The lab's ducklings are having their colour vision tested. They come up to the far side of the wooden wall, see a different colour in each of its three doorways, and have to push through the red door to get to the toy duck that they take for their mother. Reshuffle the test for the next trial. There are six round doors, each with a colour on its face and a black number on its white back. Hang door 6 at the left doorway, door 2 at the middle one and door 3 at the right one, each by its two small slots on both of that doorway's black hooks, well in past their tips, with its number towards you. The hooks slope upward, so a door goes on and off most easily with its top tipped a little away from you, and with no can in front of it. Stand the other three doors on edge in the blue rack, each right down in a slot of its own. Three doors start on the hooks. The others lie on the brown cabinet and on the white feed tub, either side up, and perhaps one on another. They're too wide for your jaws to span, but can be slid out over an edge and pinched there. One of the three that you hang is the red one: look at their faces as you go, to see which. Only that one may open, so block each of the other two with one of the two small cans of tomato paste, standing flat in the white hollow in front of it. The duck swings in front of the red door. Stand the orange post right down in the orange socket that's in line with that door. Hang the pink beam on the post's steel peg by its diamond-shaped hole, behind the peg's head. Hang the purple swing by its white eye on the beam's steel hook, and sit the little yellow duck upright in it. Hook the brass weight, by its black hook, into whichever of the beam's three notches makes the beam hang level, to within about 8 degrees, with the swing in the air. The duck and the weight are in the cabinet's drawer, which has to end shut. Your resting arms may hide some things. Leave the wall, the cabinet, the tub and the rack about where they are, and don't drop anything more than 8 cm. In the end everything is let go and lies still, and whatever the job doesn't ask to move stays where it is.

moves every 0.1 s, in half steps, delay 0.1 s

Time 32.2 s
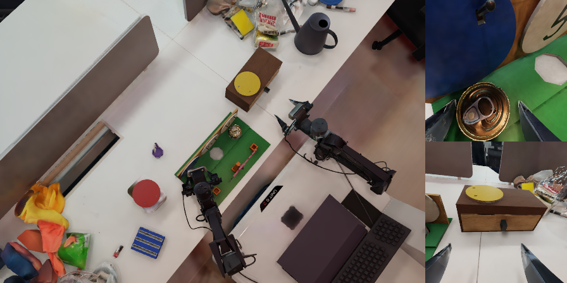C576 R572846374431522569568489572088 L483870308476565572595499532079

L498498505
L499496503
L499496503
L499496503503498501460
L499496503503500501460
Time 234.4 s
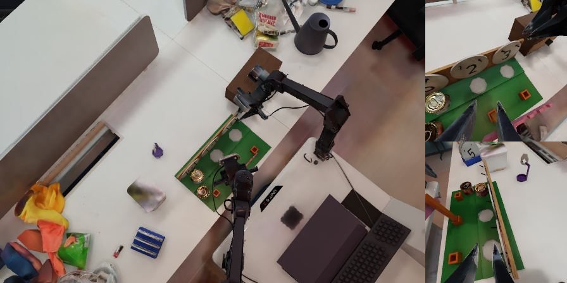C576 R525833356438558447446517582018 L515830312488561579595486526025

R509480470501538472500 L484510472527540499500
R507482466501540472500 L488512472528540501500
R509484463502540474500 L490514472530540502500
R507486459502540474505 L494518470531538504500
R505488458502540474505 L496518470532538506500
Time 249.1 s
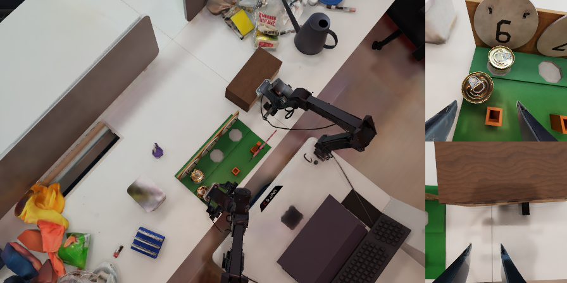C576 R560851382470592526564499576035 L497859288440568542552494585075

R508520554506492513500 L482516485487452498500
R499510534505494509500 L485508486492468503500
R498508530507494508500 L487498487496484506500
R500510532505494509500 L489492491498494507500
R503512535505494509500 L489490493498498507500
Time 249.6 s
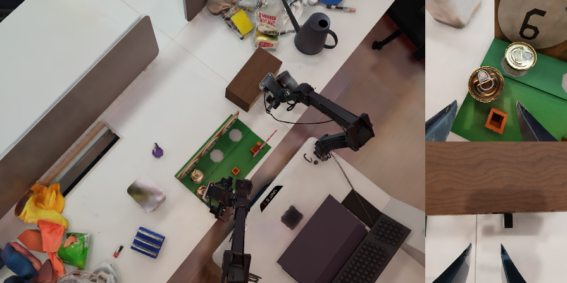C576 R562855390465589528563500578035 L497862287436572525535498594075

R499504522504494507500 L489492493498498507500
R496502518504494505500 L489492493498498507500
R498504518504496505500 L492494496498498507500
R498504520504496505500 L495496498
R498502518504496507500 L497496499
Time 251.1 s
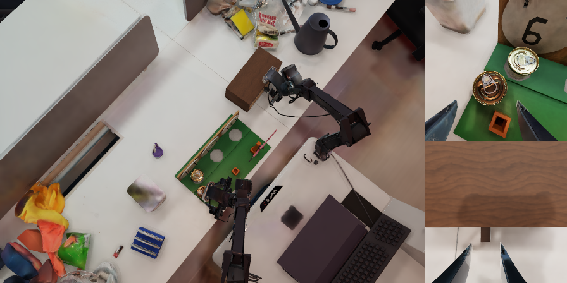C576 R564859399459586530560501580035 L495861286433570524533500594075

hold
hold
hold
hold
R493514504
R488524508
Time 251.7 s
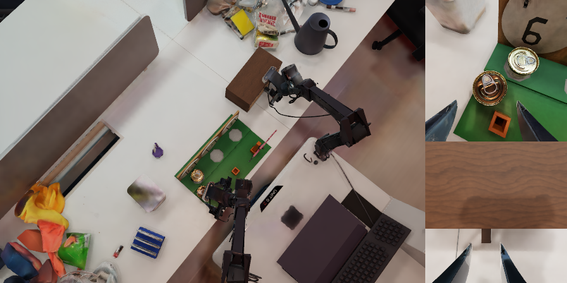C576 R563859399458585531560501580035 L495861286433570524533500594075

R486530509
R489522506
R490516508
R492516507
R494516506
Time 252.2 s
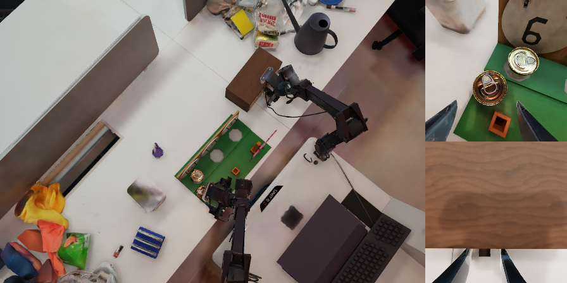C576 R561864401457585530559501581035 L495861286433570524533500594075

R494516506
R497512503
R497512503
R497512503
R497510503
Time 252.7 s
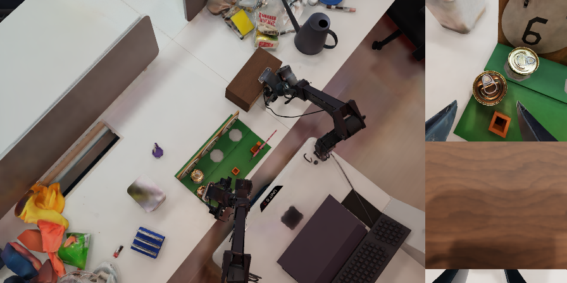C576 R560866402457585530559501581035 L495861286433570524533500594075

R501506502
R501504502
hold
R500504500499502498464
R500504500499502498464
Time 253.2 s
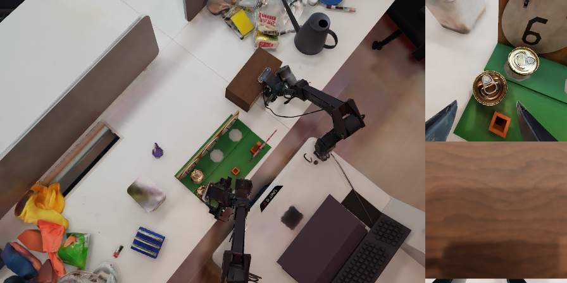C576 R560867402458585530559501580022 L495861286433570524533500594075

R500502500499502498478
R501502502499500498486
R503502501499500498486
R501502502500500500486
hold
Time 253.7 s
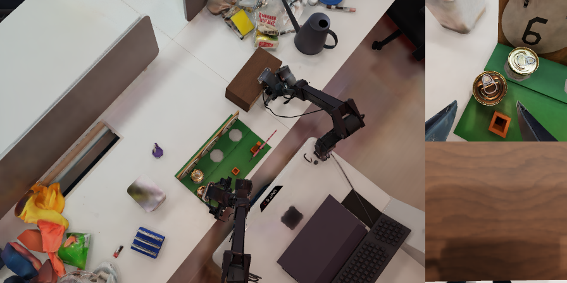C576 R559867402458586530560501580014 L495861286433570524533500594075

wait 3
R505500496
R511500494
R520502485
R527502480
R535502473
R542502469
R547504465
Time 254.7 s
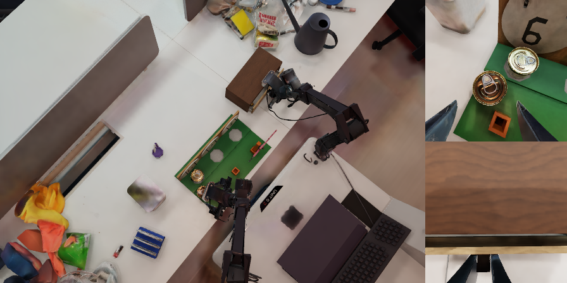C576 R564867398457585531560501580014 L495861286433570524533500594075

R547504465
R532504476
R529504480499498496490
R530504477
R532504476
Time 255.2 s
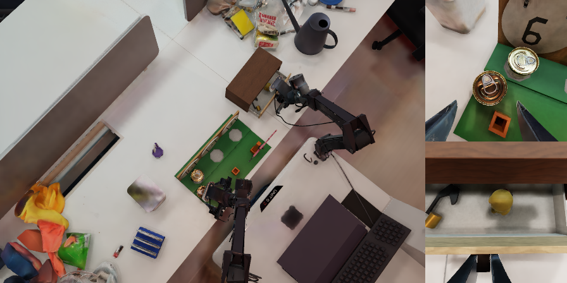C576 R572867393457585531560501580014 L495861286433570524533500594075

R522504484
R520504485
R520504485
R522504484
R520504485
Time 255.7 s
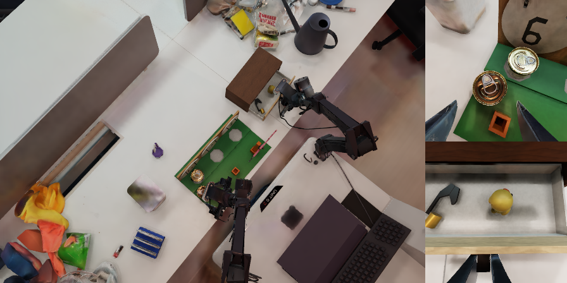C576 R576867390457585531560501580014 L495861286433570524533500594075

R520504485
R520504485
R517504488
R512504492
R508504493
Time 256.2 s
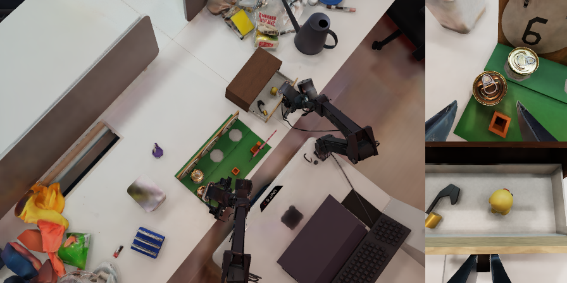C576 R579867388457585531560501580014 L495861286433570524533500594075

R506504494
R507504496
R507504496
R505502496
R503502497
R501502497
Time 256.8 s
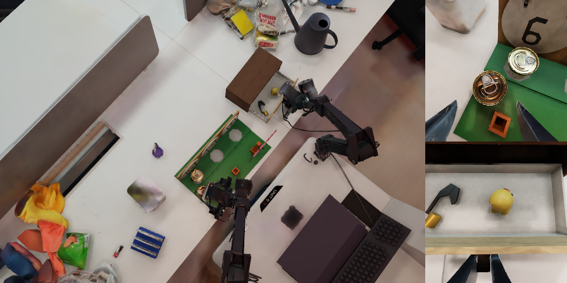C576 R579867387457585531560501580014 L495861286433570524533500594075

R501502497
R501502497
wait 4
R501502497497500499526
R499502498498500501526
R496498501499502503520
R491490510504502505500
R491490510504502505500
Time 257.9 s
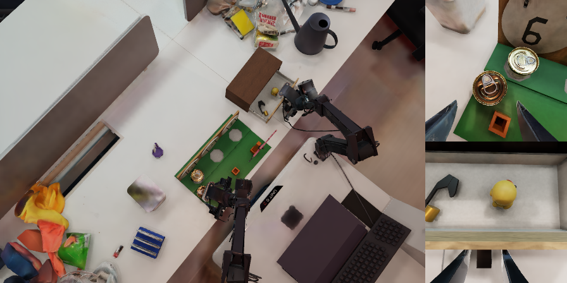C576 R581868386460587528559501581038 L495861286433570524533500594075

R492492509502502506500
R496494506
R496496501
hold
hold
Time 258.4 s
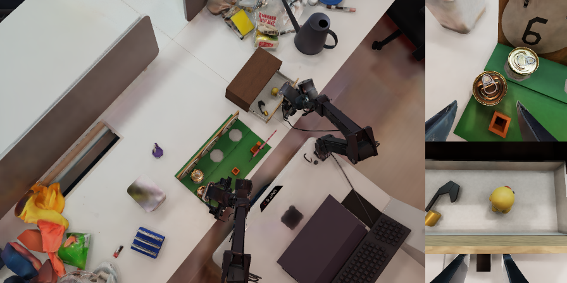C576 R580867387458586529559501580039 L495861286433570524533500594075

hold
L489514506
L480524509499502498500
L477528512
L486524513
L495516510
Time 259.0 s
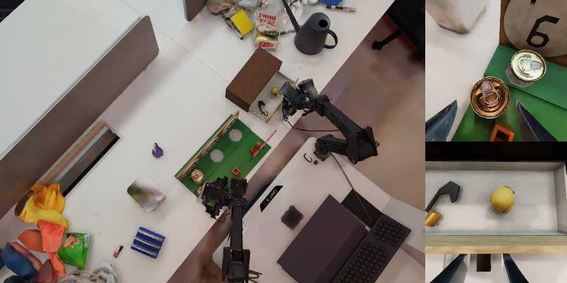C576 R580867387458586529559501580039 L491865287433570523533500594075

L494512506
L491514505
L491516505
L494514506
L496510506
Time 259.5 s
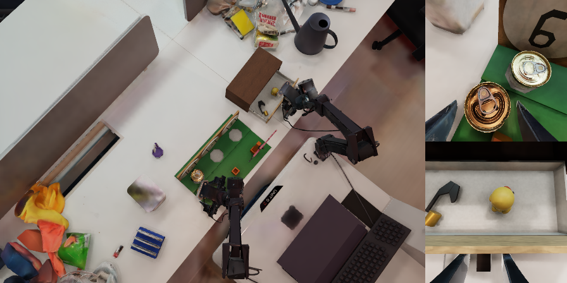C576 R580867387458586529560501580039 L489868288433570524533500594075

L498510505
L496512506
L497510503
L501506502
L503504501
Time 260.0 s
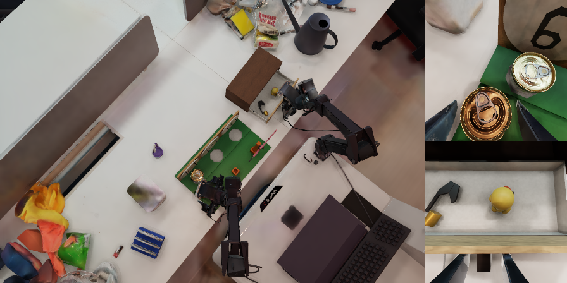C576 R580867387458586529560501580039 L488869289433570524533500594075

L503504501
L503504503501502497460
L503502503501502497460
L503502501502502499460
L502502499500502500460
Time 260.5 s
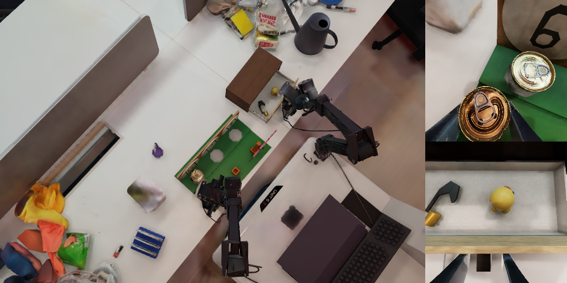C576 R580867387458586529560501580039 L488869289433570524534499594053

L500502500500500500460
L500502500499500498460
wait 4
R505486496 L502488499
R512470492 L502474499
R513462489 L504454507
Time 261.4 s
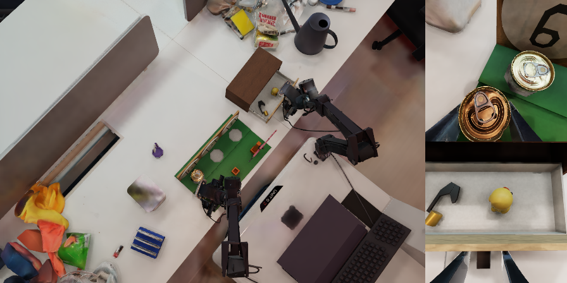C576 R580865387458585530560501580039 L488869289435572524535500594053

R510466486 L505438515498498505490
R507466489 L514440529497500503490
R504464492499498496500 L519446536495500504490
R497466499497500492500 L520462542495504504490
R494468506497500491500 L519474544496506506490
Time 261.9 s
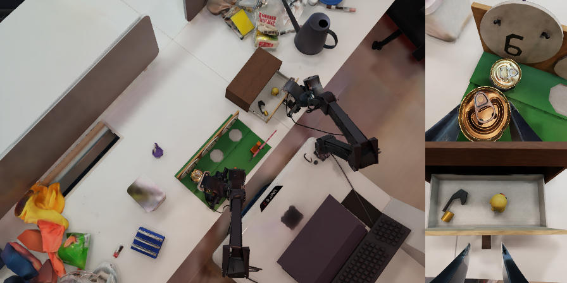C576 R581855387458585531560500580039 L493858296437574524537501593053

R488478515494502489500 L517486545498508505490
R486486520494504489500 L517488549501510504490
R481500525495506491506 L515492552504510505490
R481510530496506493506 L515494556504512505490
R483520531496506495507 L514498559506514504490
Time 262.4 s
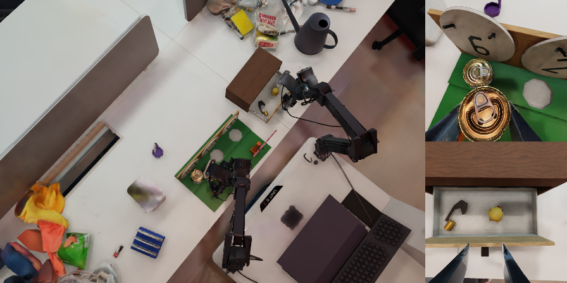C576 R577851391463589529560499580042 L498857307439575527544503590053

R483522531499506498500 L514500559506514506490
R487526530497508499500 L512504559506514506490
R488526532497508499500 L511504557508516506490
R494516521 L505496539508510504490
R499506509 L502496537508508506490
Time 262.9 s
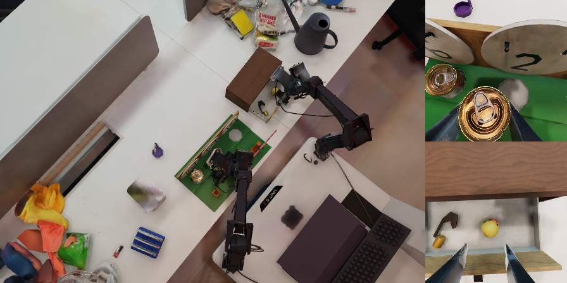C576 R573857398465590527564501577048 L502861319443574536555501583053

L500500538506508506490
L498502539506510506490
L496494527506506504490
L498492524508504504490
L498494524508504504490
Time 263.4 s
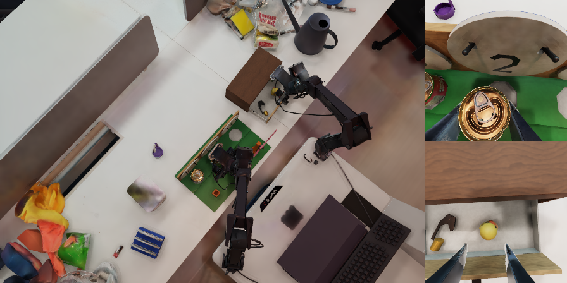C576 R573857398466590528564501577048 L503864324445573540560501580053

L498496524508504504490
L497494522506504504490
L496494520506502504490
L497494522506502504490
L496492520508502504490
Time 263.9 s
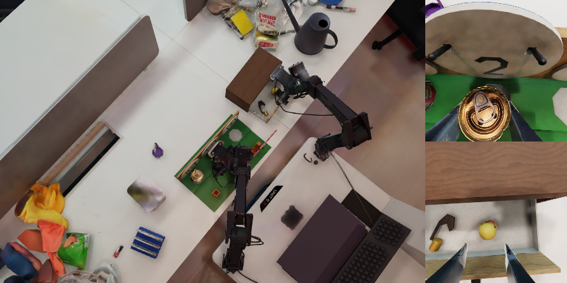C576 R573857399466590528564501576048 L504866327447573543563500577053

L495488516508502504490
L495486510506500504490
L494490506504498505490
L495490504504498505490
L493488504504498505490
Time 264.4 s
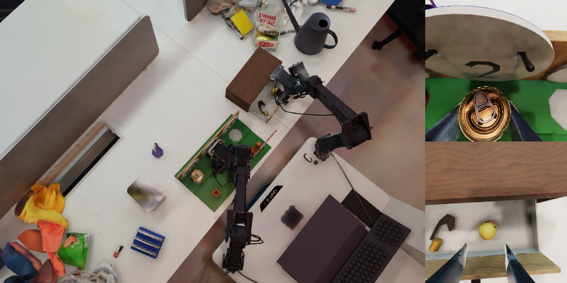C576 R573857399466590528564501576048 L504866329448572545565499576053

L495488504504498505490
L497492503
L499494503
L499494503
L498496501
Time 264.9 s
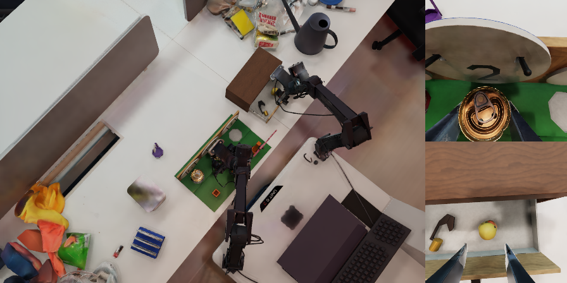C576 R573857399466590528564501576048 L503865330446571546564500576053

hold
L500504500
L501510502
L500516500
L499518498
L501522496
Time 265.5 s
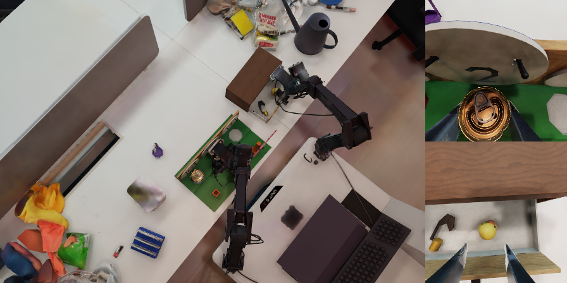C576 R573857399466590528564501576048 L503866330446570547564499577053

L499522496
L499522496
L499516498
L499510498
L499508496
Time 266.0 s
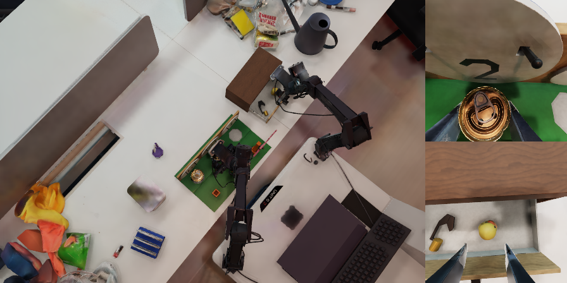C576 R573857399466590528564501576048 L503868330446570547564499577053

L499508496
L499508496
L499508496
L499506498
L499504498
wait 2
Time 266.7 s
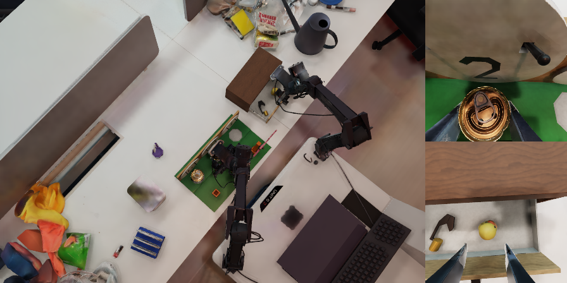C576 R573857399466590528564501576048 L503869330446570546564499577053

L502502499497500499520
L502502499497500499520
L500500500499500498517
hold
hold
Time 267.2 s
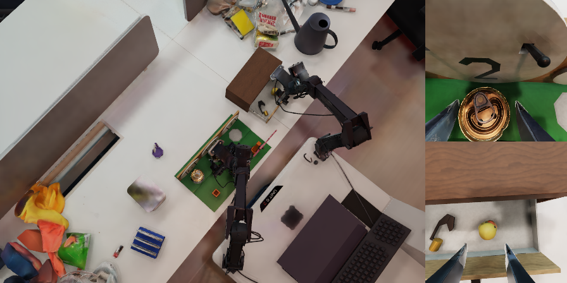C576 R573857399466590528564501576048 L503869330445570546564500577072

hold
hold
L516486486
L528468476
L518434471499506503500
L497412472498510505500
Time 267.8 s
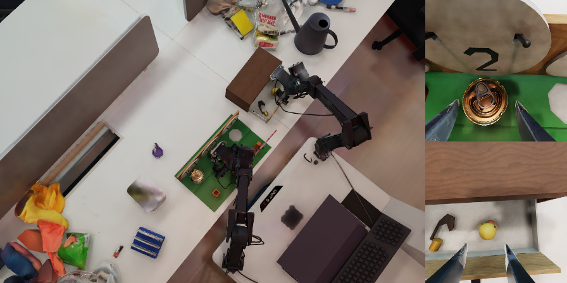C576 R573857399466590528564501576048 L506865327447571546566500576072

L464402474494516506500
L447404480492524507500
L429412484492532507486
L423420486490538508486
L425444492491538505486
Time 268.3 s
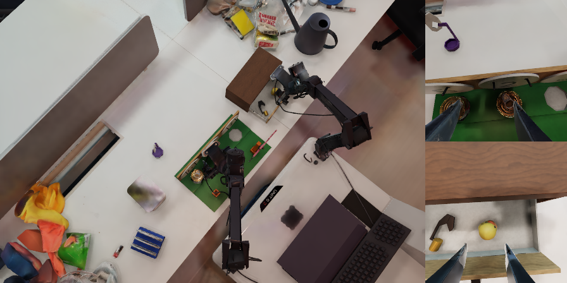C576 R573857399466590528564501576048 L495843322452571551576504565063

L433462495493538504492
L442476498494534502500
L440482504498534501487
L437488507500534500487
L437494509501534502493
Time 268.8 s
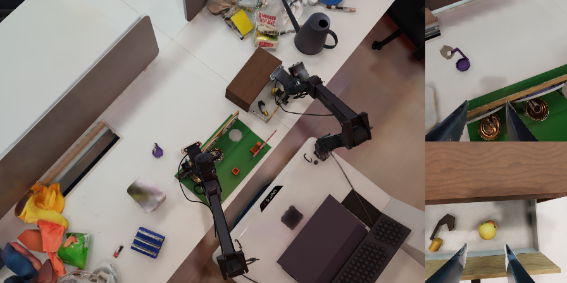C576 R573857399466590528564501576048 L477837320465574558589507545044

L439502512502532499493
L436504516504532499493
L433506514504532499500
L434508516506532498494
L436508517505532496495
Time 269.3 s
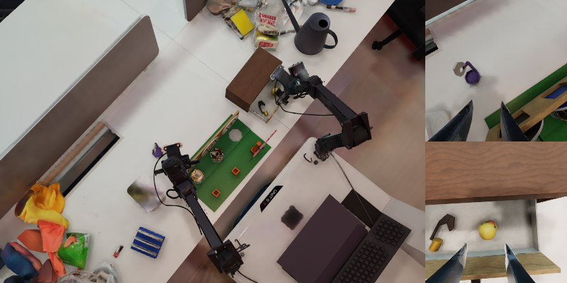C576 R573857399466590528564501576048 L458839322481574564597505523031

L443508517505530496500
L466504512506522498500
L476500510506520498500
L475496515506518498500
L472498512506516498500
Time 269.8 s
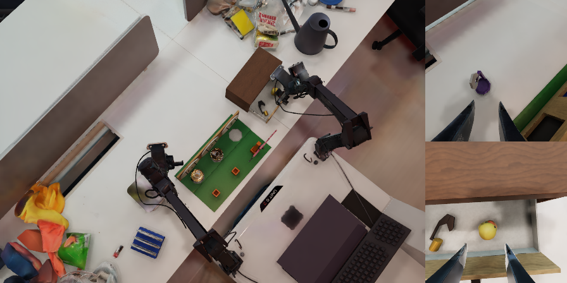C576 R573857399466590528564501576048 L446841324493573568600502509029

L480500509503514497500
L486498509503512497500
L490498508505510496500
L492498507506510498500
L490498508504508499500
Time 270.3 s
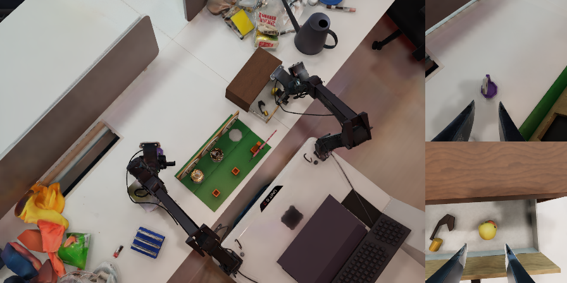C576 R573857399466590528564501576048 L442842325497573569600500503029

L491496510504508499500
L492496509505508496500
L498496505505508496500
L501496504504506499500
L506494504
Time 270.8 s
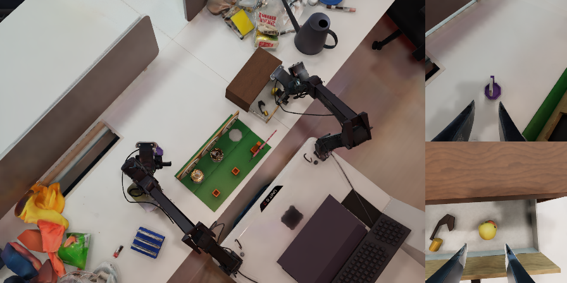C576 R573857399466590528564501576048 L439842325500572569600499500029

L504494507
L504494507
L504494507
L506496504
L503498503
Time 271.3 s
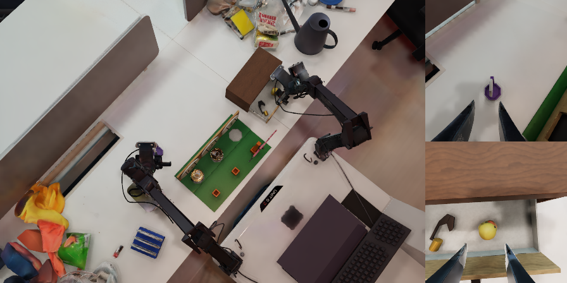C576 R573857399466590528564501576048 L439842326501571570600499499029

hold
hold
hold
L499508511
L501518523
L501522527
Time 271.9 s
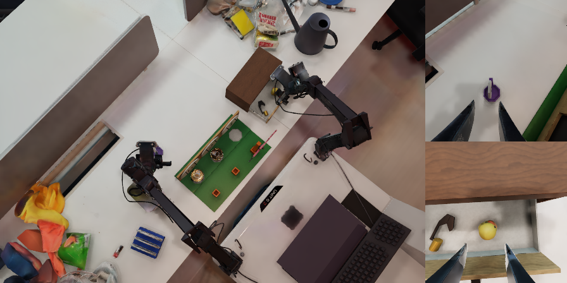C576 R573857399466590528564501576048 L439843327502571570600499498029

L500520523
L495512516
L494510513
L493510511
L493510511
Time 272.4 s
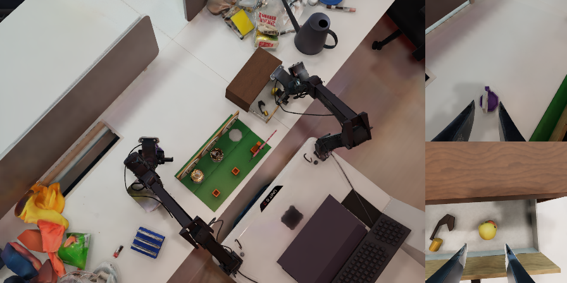C576 R573857399466590528564501576048 L440847332503571571600499497029

L493510511
L494506506
L494506506
L494508506
L493506504
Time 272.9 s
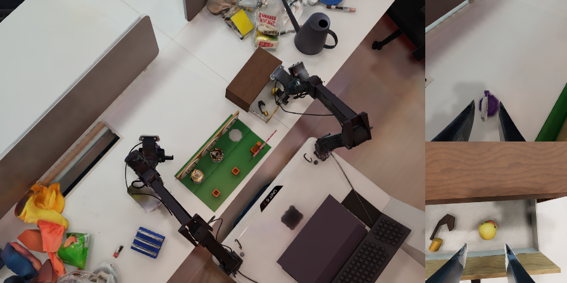C576 R573857399466590528564501576048 L440849334503571571600499497029

L494504502
L494500500
L494500500
L494500500499496503471
L493500498499496503471
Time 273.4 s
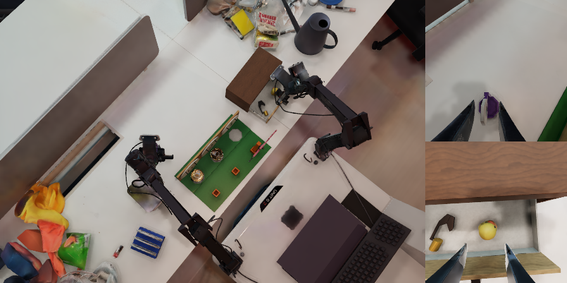C576 R573857399466590528564501576048 L440849334502571571600499497015

L496500499501498502485
hold
hold
hold
hold
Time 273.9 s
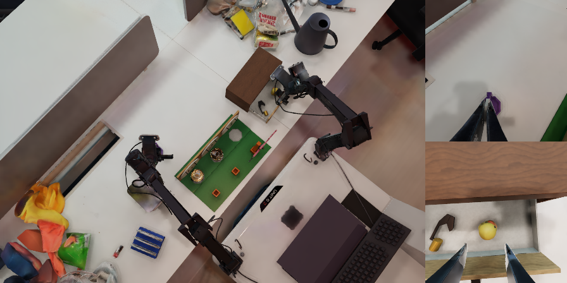C576 R573857399466590528564501576048 L440849335501571571600500498004

hold
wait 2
L503476497
L505454496
L533424493501490497498
L562404490504480499498
